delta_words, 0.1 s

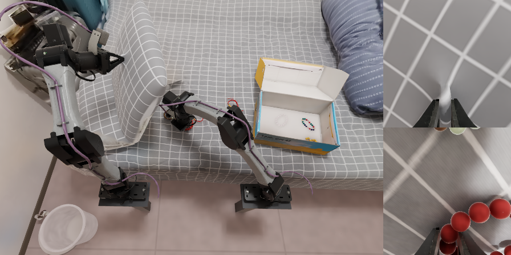R -32 908 470, -3 100 4, 67 -1 74, 14. L -248 524 544, 69 45 57, 71 -27 -65, 9. Camera 924, 1 89 46, 100 -2 0

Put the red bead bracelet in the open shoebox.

R right 17 up 39 near 3 tipaway 0 close 4 L right 0 tipaway 0 close 9
